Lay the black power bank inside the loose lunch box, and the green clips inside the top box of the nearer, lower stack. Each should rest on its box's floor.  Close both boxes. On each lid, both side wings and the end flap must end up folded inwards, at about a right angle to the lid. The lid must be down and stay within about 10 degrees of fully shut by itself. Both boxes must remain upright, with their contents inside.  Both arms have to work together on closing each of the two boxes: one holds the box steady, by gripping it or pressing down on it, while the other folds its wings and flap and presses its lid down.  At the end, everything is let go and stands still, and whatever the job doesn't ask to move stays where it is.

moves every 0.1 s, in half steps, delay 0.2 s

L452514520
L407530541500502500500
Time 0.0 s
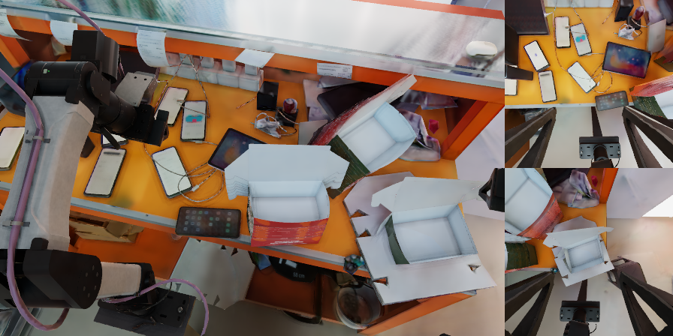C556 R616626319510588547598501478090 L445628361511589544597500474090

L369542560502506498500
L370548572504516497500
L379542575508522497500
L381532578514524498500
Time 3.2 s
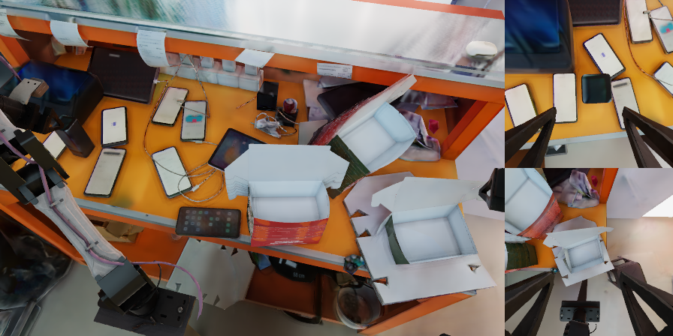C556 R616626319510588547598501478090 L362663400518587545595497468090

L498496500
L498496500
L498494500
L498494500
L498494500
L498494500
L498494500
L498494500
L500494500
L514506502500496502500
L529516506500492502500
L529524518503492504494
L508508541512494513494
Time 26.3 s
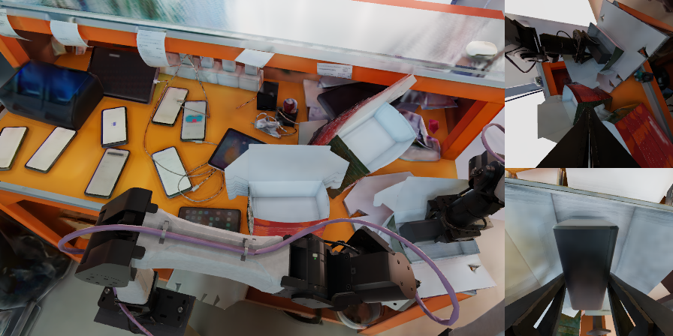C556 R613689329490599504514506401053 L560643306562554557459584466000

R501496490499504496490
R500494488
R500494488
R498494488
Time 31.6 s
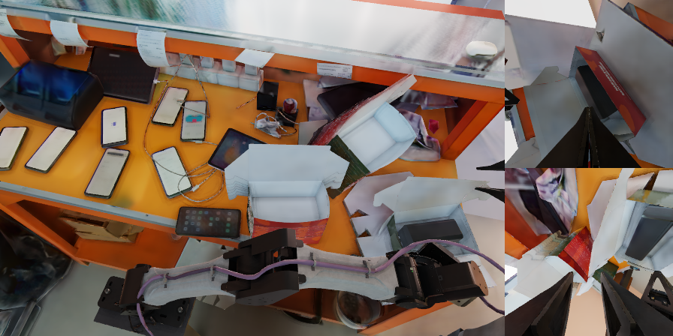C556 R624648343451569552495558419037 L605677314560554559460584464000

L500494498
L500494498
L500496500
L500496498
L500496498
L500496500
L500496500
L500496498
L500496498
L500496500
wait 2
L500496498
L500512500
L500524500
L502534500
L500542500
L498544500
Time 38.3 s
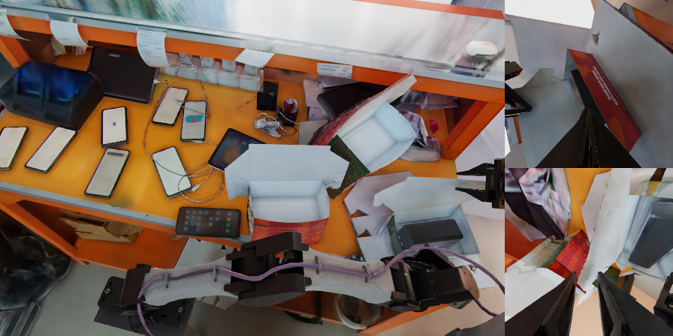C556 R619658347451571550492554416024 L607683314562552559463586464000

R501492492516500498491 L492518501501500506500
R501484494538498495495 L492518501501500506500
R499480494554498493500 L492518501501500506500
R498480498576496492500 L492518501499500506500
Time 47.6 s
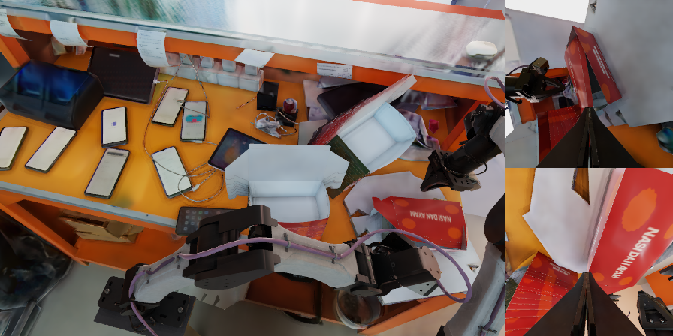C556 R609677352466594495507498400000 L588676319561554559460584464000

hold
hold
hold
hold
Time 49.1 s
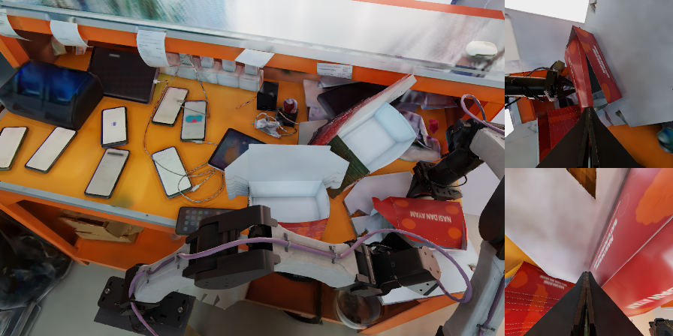C556 R605691352464593496508499400000 L587676319561554559460584464000

R508504442
R508508455494502499500
R507510463492502497500
R506514473492500497500
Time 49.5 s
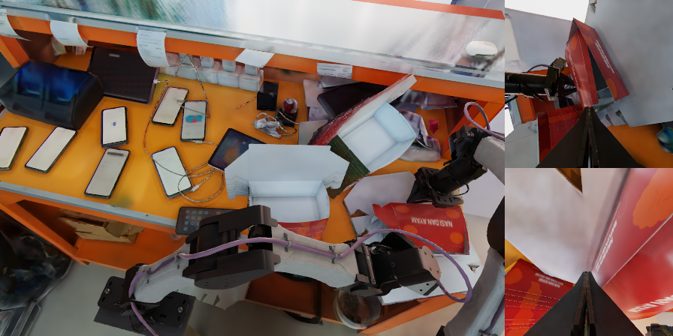C556 R605689348464593500507503400000 L587676319561554559460584464000

R507514475492500497500
R506506487492500497500
R506498497492500497500
R504450499492500497500
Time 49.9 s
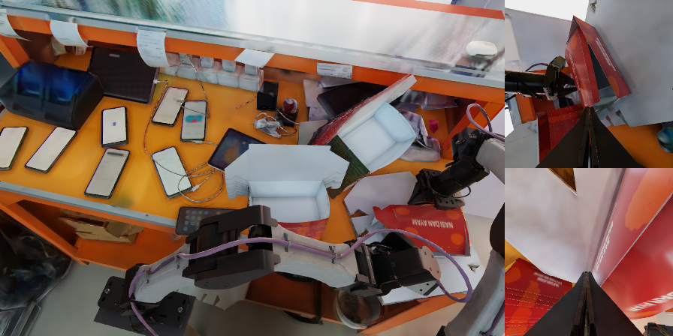C556 R605689348464593500507503400000 L587676319561554559460584464000

R504406503492500497500
R527410476523502505514
R547430441552504511509
R560448407573506519512
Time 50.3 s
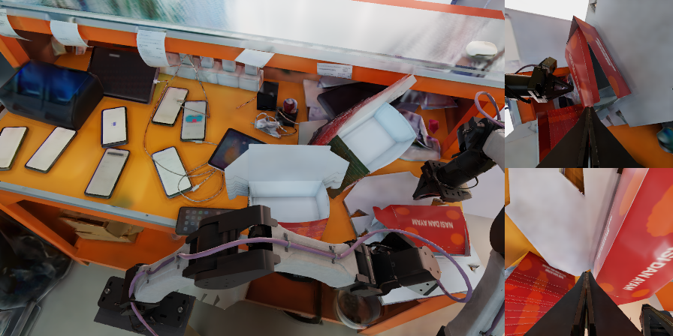C556 R606678350466594502508505400003 L587676319561554559460584464000

R569444430597504515500
R559438456612498511513
R547436459616494511509
R537430457618494511514
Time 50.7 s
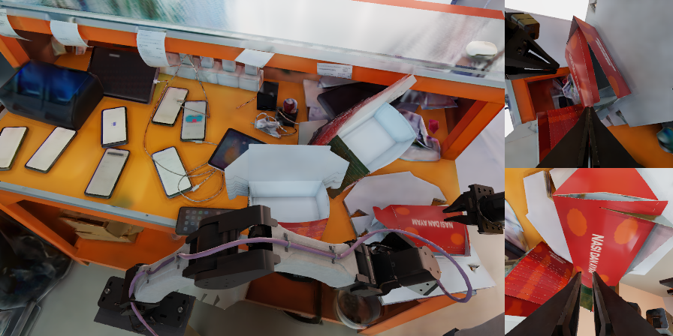C556 R617672328458584536495537407019 L587676319561554559460584464000

R530422452620496508510
R515422460614496505509
R506424467605496504500
R495434480587496503500
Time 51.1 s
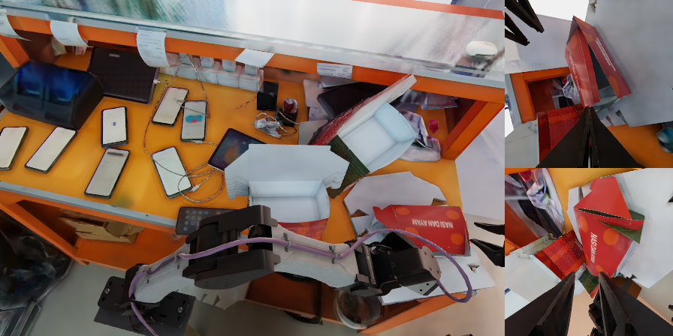C556 R624665317457553573486576437034 L587676319561554559460584464000

R492450487567498505500
R493464495547500502500
R496470501530502500500
R501478504520502499500
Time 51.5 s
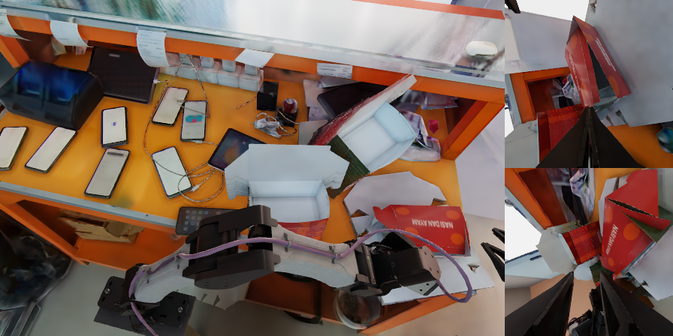C556 R624659313454526585485592464036 L587676319561554559460584464000

R505484505512504502500
R507490505509504505500
R509492505507506505500
R509494505507504505500
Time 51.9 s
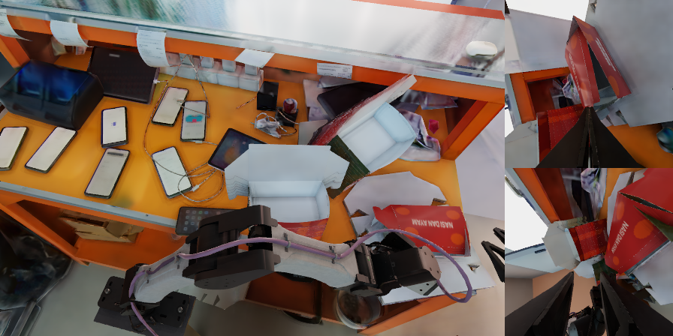C556 R623657313453521586487594470036 L587676319561554559460584464000

R506496503
R504498503
hold
hold
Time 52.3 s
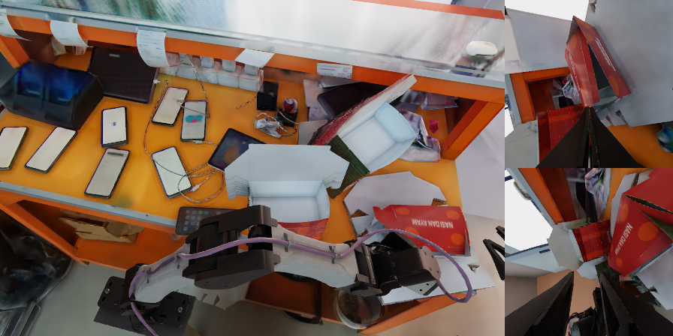C556 R623656314454518587484595473036 L587676319561554559460584464000

hold
hold
L486498486505502495500
L470496474511504489500
L458494473514506484500
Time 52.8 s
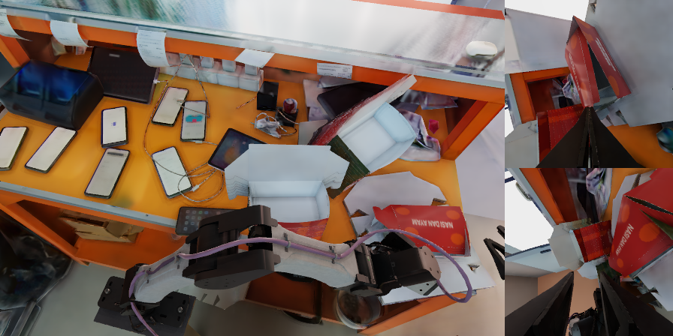C556 R624656314455517587485595473036 L587677319560553559460584464000

L468466472517510474500
L490440489513508464500
L499436508513506462500
L501446520511506464500
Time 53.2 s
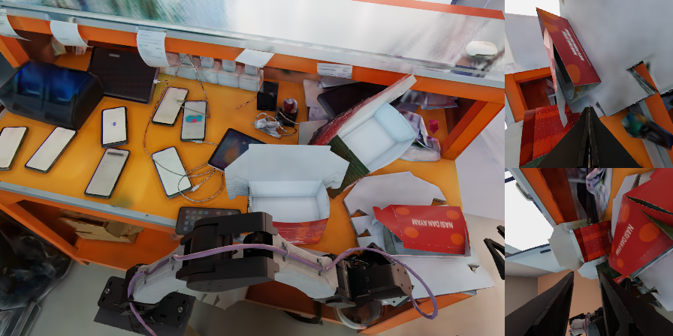C556 R624656314455517587485595473036 L577687316561552560456585471000

L495460523510506468500
L501456522508504473500
L512448515505504475500
L535450518501504478500
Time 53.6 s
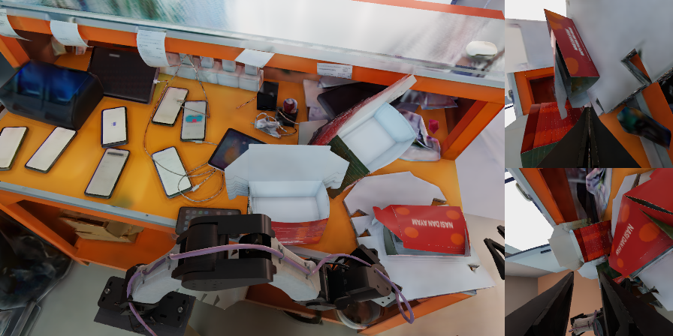C556 R624656314455517587484595473036 L573688318566544561462590476000

L548464524500504482500
L555470533500504486500
L559480537500504488500
L540466525499506494500
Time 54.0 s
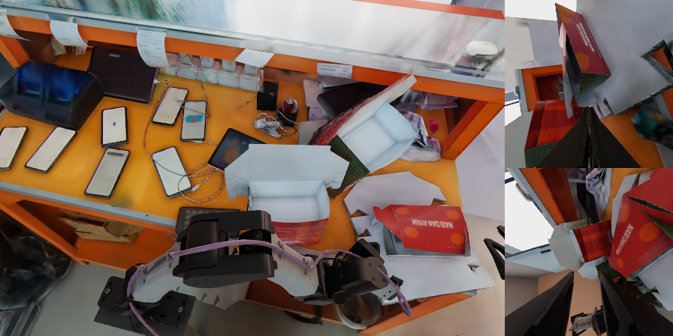C556 R624656314455517587484595473036 L578684322569538562469592477000

L524446517499506496500
L517428518499506496500
L513410524499506494500
L515396536499506490500
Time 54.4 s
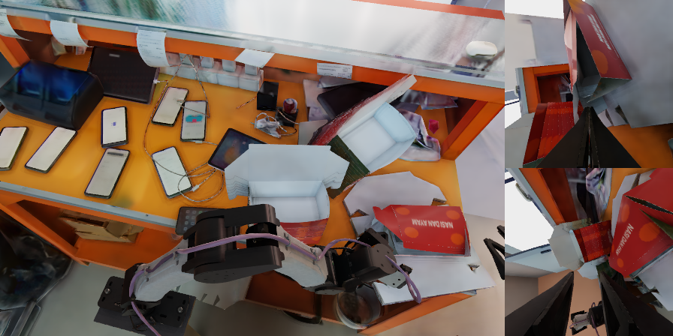C556 R624656314455517587484595473036 L581683326568539562467592477000

L514390545498504488500
L513404549499506490500
L511416549501506492500
L510434531501506492500
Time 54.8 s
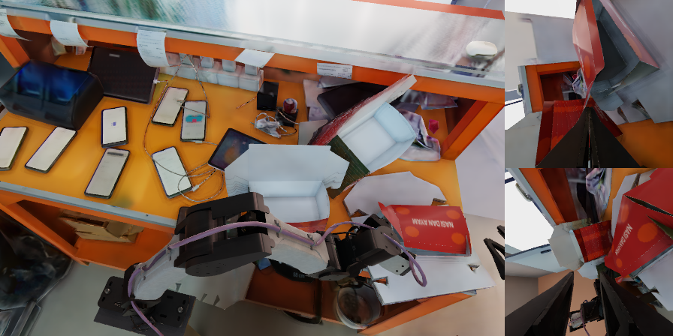C556 R624656314455517587484595473036 L582674333568539562468592477000

L510444513501506492500
L505454473501508492500
L497460444501508490500
L497466430499506490500
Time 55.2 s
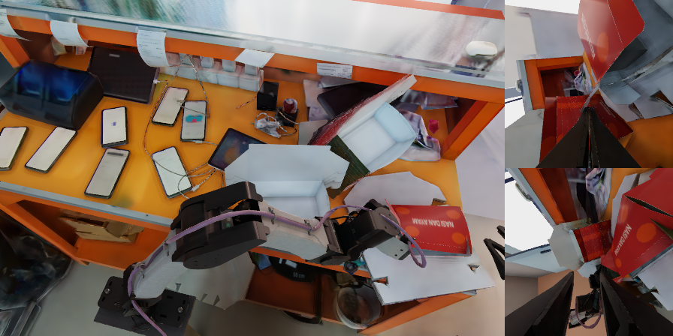C556 R624656314455517587484595473036 L581673338567540563467591476000

L503474419497506490500
L532478435493502493500
L551484455490500499500
L566492469486498504500
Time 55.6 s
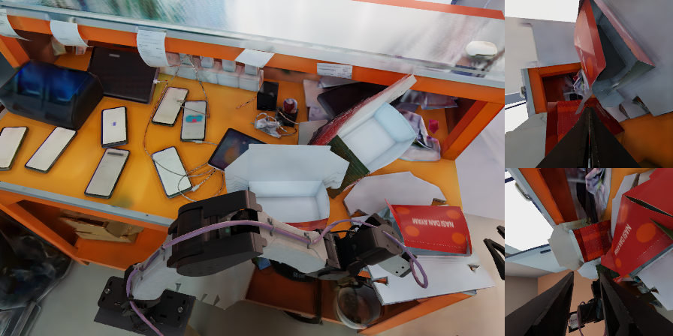C556 R624656314455518587484595473036 L581673326569541559465591477000

L563510473487498508500
L545532472488500514500
L521536477490500513500
L517528480491500511500
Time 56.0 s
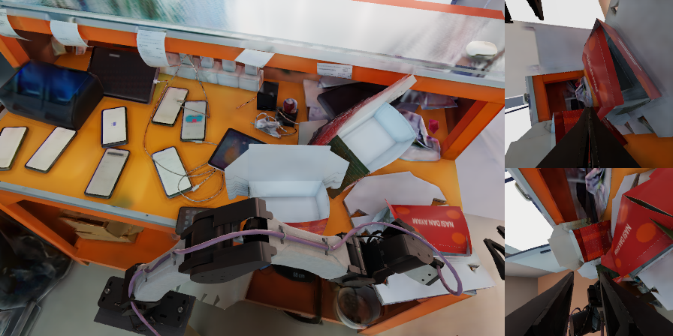C556 R624656314455518587484595473036 L592671322569544557465590473000

L520516481491500507500
L528508482493500505500
L526508480492502503500
L522510481494502503500
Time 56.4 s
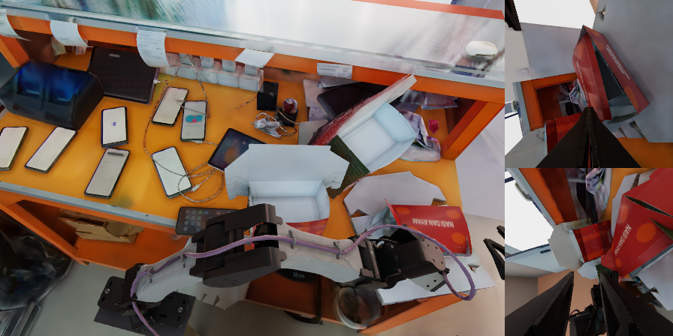C556 R624656314455518587484595473036 L595674321566550556460587470000

L514512484494502503500
L518510483494502503500
L520508481494502503500
L522504481494502501500
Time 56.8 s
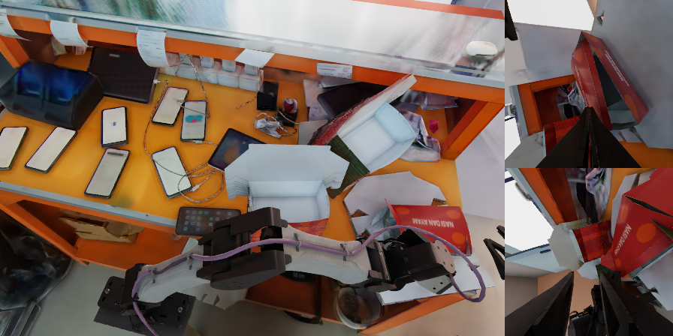C556 R624656314455518587484595473036 L597676320564552556458585469000

L516504482494502501500
L510504485
L509504489
L509502489
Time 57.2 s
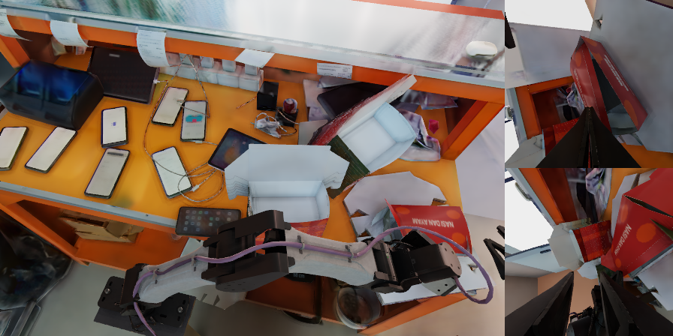C556 R624656314455518587484595473036 L598676319564554556457584468000

L509500489
L511500489
L509500489
L507500491
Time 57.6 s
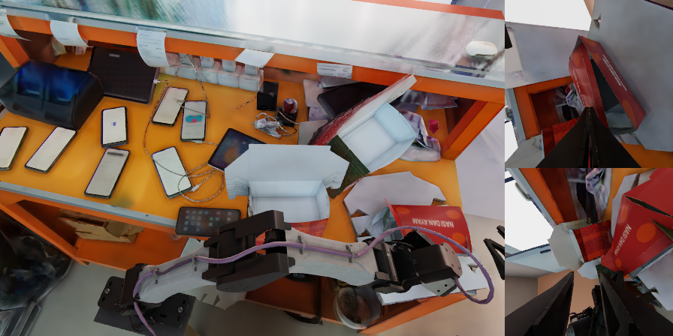C556 R624656314455518587484595473036 L598676318563554555457584468000

L503500494
hold
hold
hold
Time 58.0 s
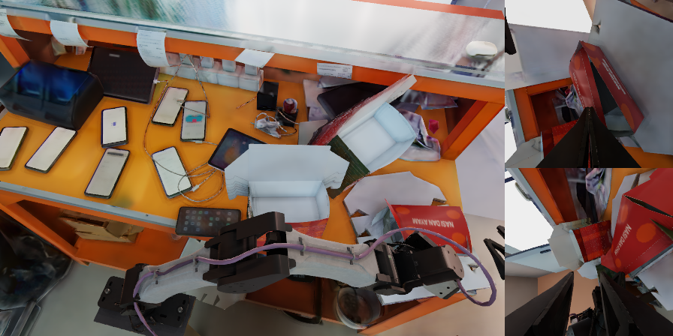C556 R624656314455518587484595473036 L599676317564554554457584467000

hold
L485494490507496493500
L469490476514492486500
L453490468517490480500
L455464468521488473500
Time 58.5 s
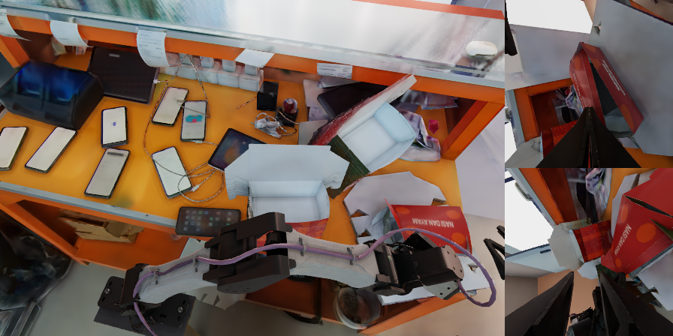C556 R624656314455518587484595473036 L598680316564554555457584468000

L474430487516488468500
L488414502515486464500
L489420508514486466500
L485434506514488472500
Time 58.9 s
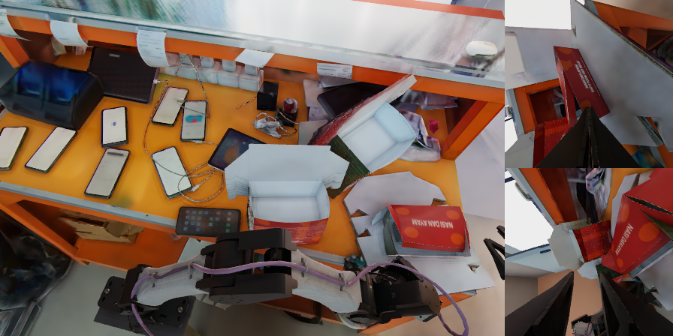C556 R624656314455518587484595473036 L592685308565547559461588473000

L482448504513490478500
L488454504510492483500
L493458507508494485500
L496466513508494487500
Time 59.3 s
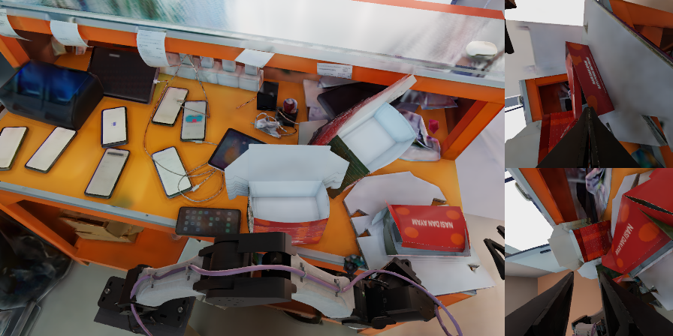C556 R624656314455518587484595473036 L590684308567540563468592476000

L494474513507494489500
L492480513507494493500
L489484511505494495500
L487488512506494497500
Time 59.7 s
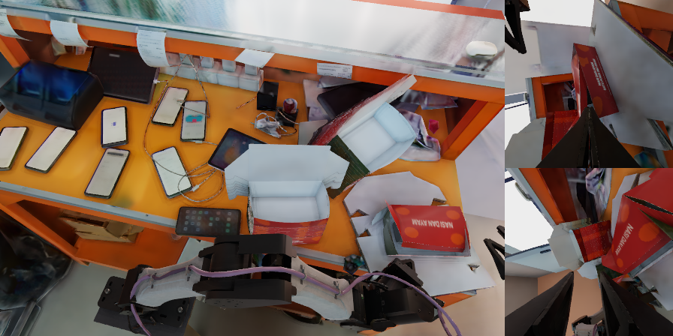C556 R624656314455518587484595473036 L591681308568536564473593477000

L487490512506494497500
L487490512506496499500
L489490510
L495486507
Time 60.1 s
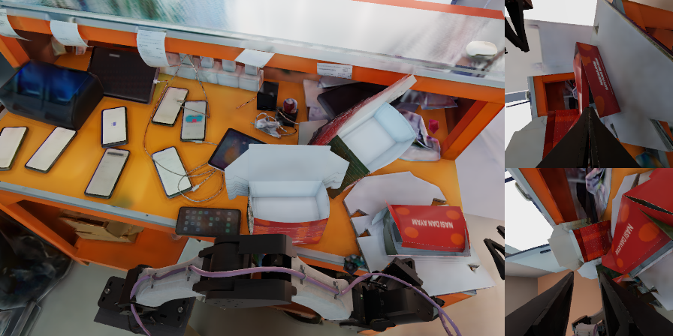C556 R624656314455518587484595473036 L590681309568535565474594477000

L499482504
L501482504
L500484502
L502486500
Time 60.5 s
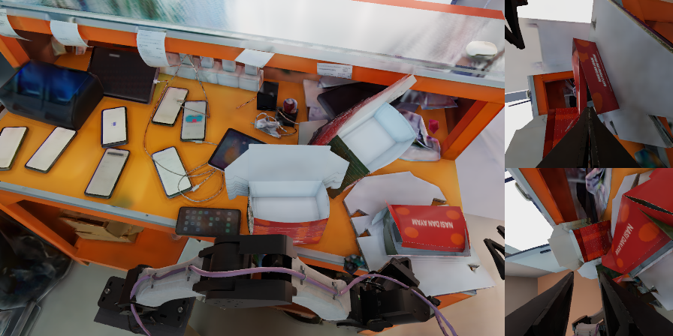C556 R624656314455518587484595473036 L590682309567534566473594479000

L502486498
L502490498
L502494500
hold
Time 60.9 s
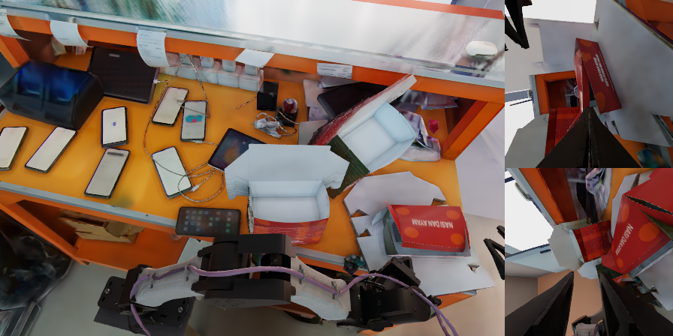C556 R624656314455518587484595473036 L590680309567533566474594479000

hold
hold
R515526494492496487487
R533550488487492476487
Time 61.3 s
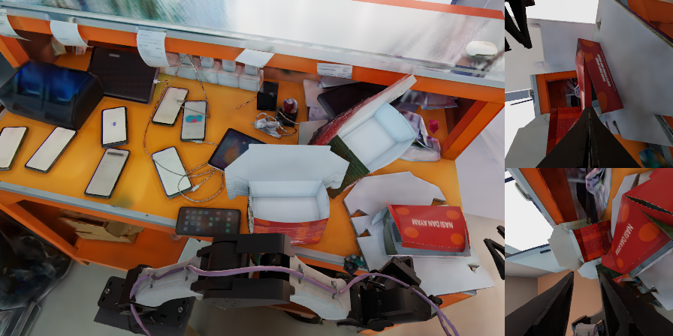C556 R624656314455518587484595473036 L590680309567533566474594479000

R539558487484492474492
R544576484480490472486
R544586482478486471486
R540578485480488472493
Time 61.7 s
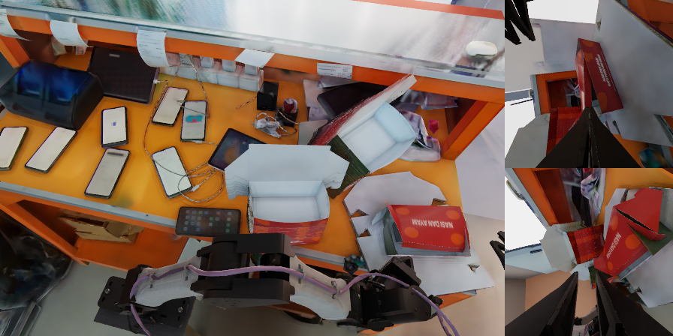C556 R628661312455528585497594467017 L590680309567533566474594479000

R537584487482488472491
R531590490482488472491
R524598495483490476500
R516598502485492478500
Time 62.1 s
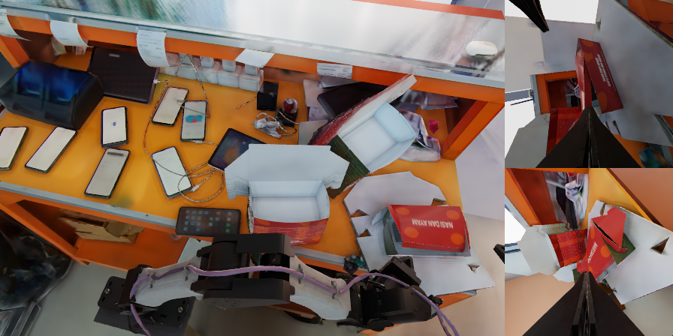C556 R634672311455541579512591459000 L590680309567533566474594479000

R506576501490494485500
R497568504491496493500
R495562507492498497500
R491562507492498499500
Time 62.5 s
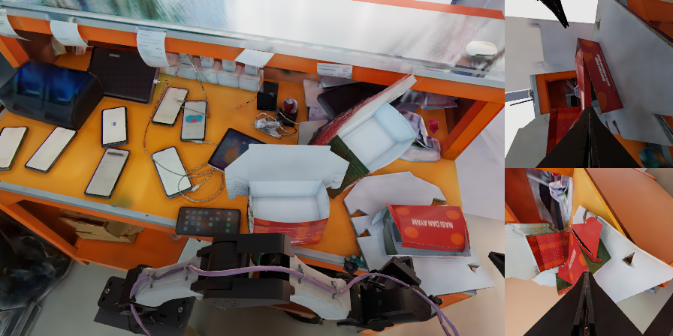C556 R637682311458550576524587456000 L590680309567533566474594479000

R489556506492498501500
R490544501494500501500
R492540499494500503500
R490538499495500505500
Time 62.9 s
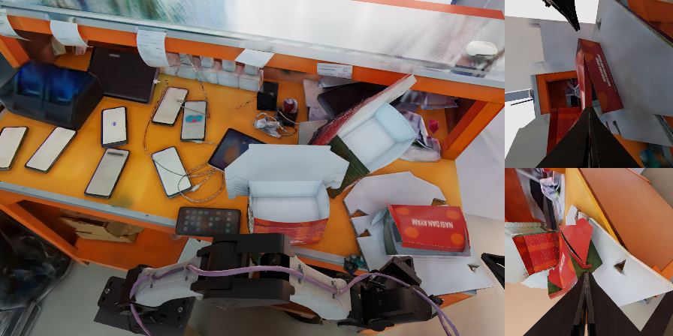C556 R637687312458553574527585455000 L590679309567533566474594479000

R490540499495500507500
R488540498495500507500
R486540498495500507500
R486534498495500507500
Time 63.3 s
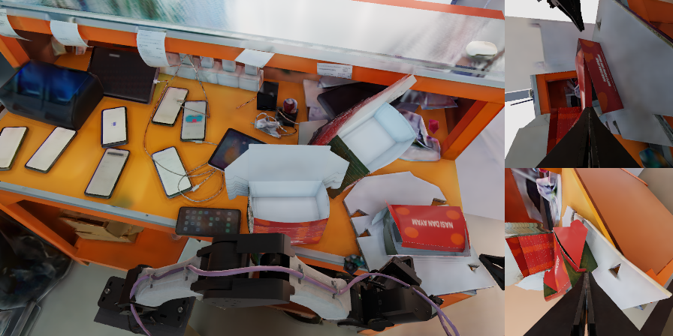C556 R637690313459554574528584454000 L590679309567533566474594479000

R486528498495500507500
R485524496497500508500
R485522496495500509500
R485522496495500509500
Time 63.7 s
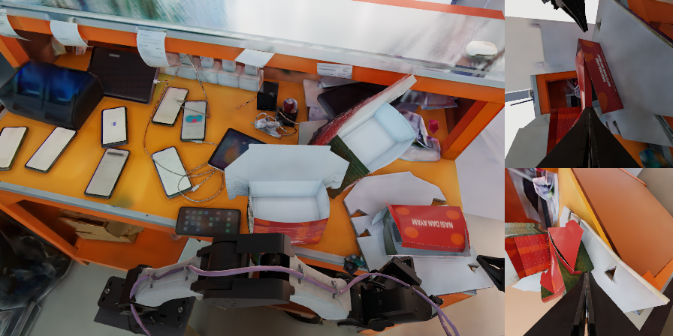C556 R637692313459554574529584454000 L590679309567533566474594479000

R485520496497500508500
R485518496497500506500
R492510497
R498504500
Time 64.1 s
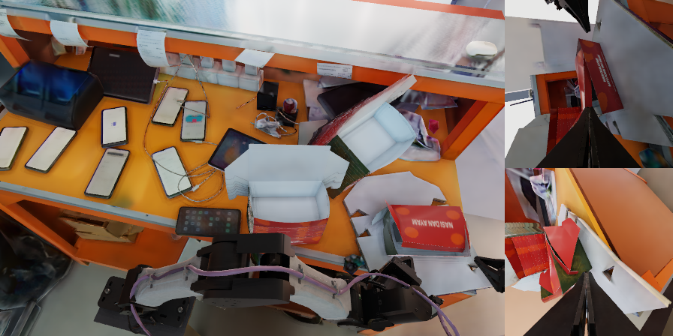C556 R636694312458554573526584453000 L590679309567533566474594479000

hold
hold
hold
hold
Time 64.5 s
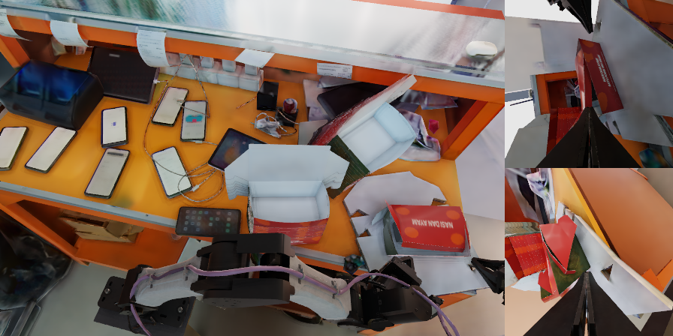C556 R635695312458554573526584453000 L590679309567533566474594479000

R495502505
R491504511
R488506514
R488504516
R496500513
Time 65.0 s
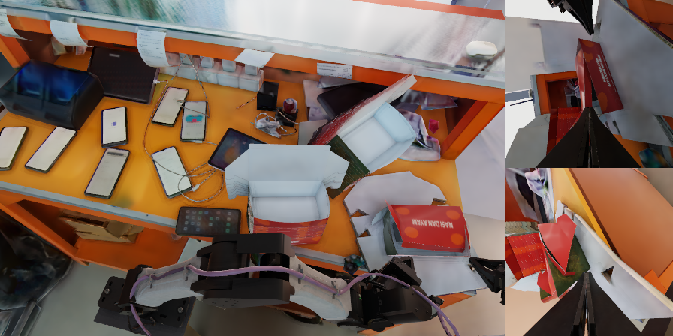C556 R634695313457554572526584453000 L590679309567533566474594479000

R498496512
R502494514
R500492516
R500490518
